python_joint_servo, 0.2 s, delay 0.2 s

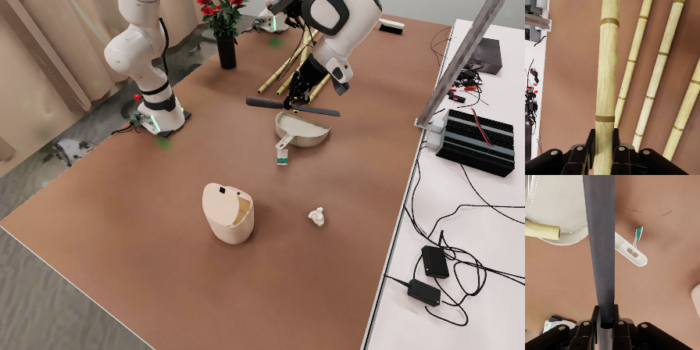R joints 9 27 3 -85 -8 82 -22, 535 -450 240, -45 -22 -86, 56 -82 -9, 17. L joints -39 1 -25 -132 53 130 -24, 362 100 230, 62 13 -78, -75 -22 -63, 21. Camera 817 -1084 770, -32 52 -79, 87 49 -3
right.servo_j([0.154, 0.470, 0.055, -1.489, -0.140, 1.423, -0.392])
right.gripper.move(0.017)
left.servo_j([-0.677, 0.012, -0.437, -2.298, 0.928, 2.266, -0.417])
left.gripper.move(0.021)

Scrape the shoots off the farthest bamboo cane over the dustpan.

right.gripper.move(0.000)
left.servo_j([-0.609, -0.021, -0.351, -2.262, 0.448, 2.368, 0.188])
left.gripper.move(0.000)
